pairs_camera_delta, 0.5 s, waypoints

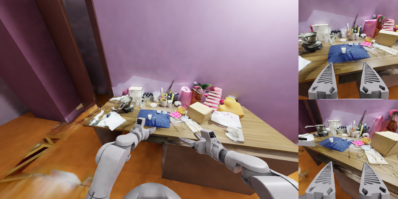R 275 265 619, -25 6 97, 96 -14 25, 119. L -17 211 671, 26 6 96, 95 16 -27, 119. Base. Camera 615, 0 -87 -50

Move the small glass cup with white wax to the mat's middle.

R: position x=+0 y=+0 z=+0 rotation rx=+0.1 ry=+0.0 rz=+0.0 grip=-1 | L: position x=+0 y=+0 z=+0 grip=-1 | base forward=+25 left=+1 turn_left=+0.2
